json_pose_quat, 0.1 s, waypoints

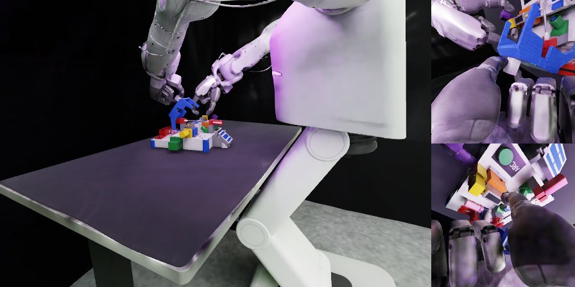R 483 -40 122, 2 10 -99, -98 -22 -4, 32, tips -40 -74 200, -37 -113 198, -18 -75 99, 1 -78 90, 19 -87 80. L 545 47 186, -22 -78 -58, 80 19 -57, 20, tips -42 81 195, -40 110 196, -17 75 101, 3 76 93, 21 82 84. Camera -30 775 243, 47 -85 -26, -88 -48 0
{"right": {"position": [0.483, -0.040, 0.122], "rotation": [0.047, -0.779, 0.624, 0.024], "gripper": 0.032, "thumb": [-0.040, -0.074, 0.200], "index": [-0.037, -0.113, 0.198], "middle": [-0.018, -0.075, 0.099], "ring": [0.001, -0.078, 0.090], "little": [0.019, -0.087, 0.080]}, "left": {"position": [0.545, 0.047, 0.186], "rotation": [0.118, 0.456, 0.763, -0.442], "gripper": 0.020, "thumb": [-0.042, 0.081, 0.195], "index": [-0.040, 0.110, 0.196], "middle": [-0.017, 0.075, 0.101], "ring": [0.003, 0.076, 0.093], "little": [0.021, 0.082, 0.084]}}

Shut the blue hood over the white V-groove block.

{"right": {"rotation": [0.047, -0.779, 0.625, 0.024], "gripper": 0.035}, "left": {"position": [0.535, 0.045, 0.185], "rotation": [0.130, 0.465, 0.762, -0.431], "gripper": 0.011, "index": [-0.041, 0.110, 0.196]}}
